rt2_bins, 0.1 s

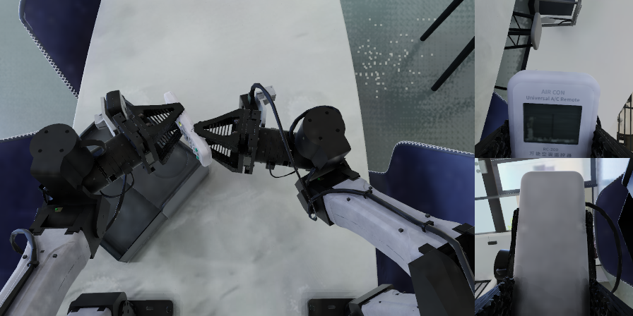R 285 63 232, 14 99 1, -12 3 -99, 49. L 320 105 229, 63 -77 -10, 13 -3 99, 50. Camera 63 12 725, 35 -1 -94, -1 -100 1

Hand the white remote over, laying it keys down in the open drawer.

0 128 128 128 128 128 128 238 128 128 128 128 128 128 208
